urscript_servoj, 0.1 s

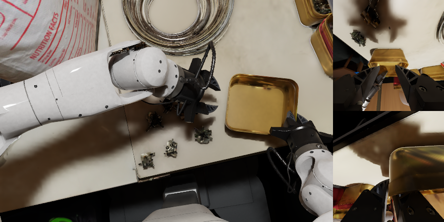R joints 20 45 -85 -125 -122 0 31, 209 -339 58, 66 -13 -74, 29 95 9, 3. L joints 24 -66 10 -95 141 -28 33, 277 -137 122, -19 -60 -78, 95 -30 0, 49. Camera 165 -43 852, 14 4 -99, -17 -98 -7
servoj([0.3548, 0.7824, -1.4900, -2.1853, -2.1352, 0.0033, 0.5401]) # right
rq_move(247) # right
servoj([0.4196, -1.1527, 0.1691, -1.6667, 2.4671, -0.4823, 0.5733]) # left
rq_move(116) # left

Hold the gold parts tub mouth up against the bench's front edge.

servoj([0.3039, 0.7785, -1.4383, -2.2376, -2.1203, -0.0104, 0.5495]) # right
rq_move(255) # right
rq_move(114) # left
